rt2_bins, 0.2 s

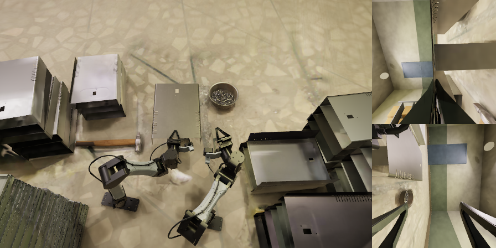R 323 -218 349, 83 56 -1, 2 -1 100, 97. L 359 -5 237, 99 13 0, 0 1 -100, 2. Camera -258 -193 1364, 52 11 -85, 21 -98 0

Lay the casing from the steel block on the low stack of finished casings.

0 128 128 128 128 128 128 0 128 127 152 128 123 126 255
